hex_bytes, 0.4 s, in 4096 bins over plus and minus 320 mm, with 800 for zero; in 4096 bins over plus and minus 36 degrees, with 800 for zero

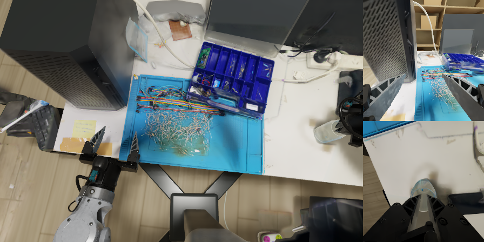R 470 665 163, 0 100 0, 36 0 93, 11. L -158 608 134, 15 27 95, 99 -1 -16, 83. Camera 743, 1 96 27, 100 -1 0

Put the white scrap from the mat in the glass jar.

7FA7FC6CB7F88027EDBA7800800800800800800000
